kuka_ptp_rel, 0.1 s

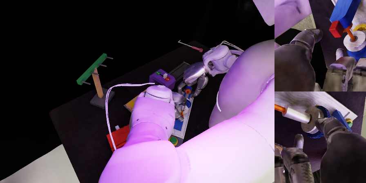R joints 34 -36 34 122 -117 51 -31, 294 18 114, -17 15 -97, -94 -33 11, 31, tips -57 -74 197, -51 -110 196, -28 -77 100, -9 -79 93, 10 -87 83. L joints 88 -77 -25 123 -117 3 24, 234 146 138, -26 -21 -94, 63 -78 0, 37, tips -52 73 198, -51 121 199, -23 75 103, -3 77 97, 16 85 87. Camera 59 525 703, 52 -42 -75, -63 -78 -1

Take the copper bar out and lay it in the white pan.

R: PTP_REL {A1 -0.09, A2 -0.12, A3 -0.33, A4 -0.24, A5 -0.58, A6 -0.49, A7 0.33}
R: GRIP(34.0)
L: GRIP(37.8)
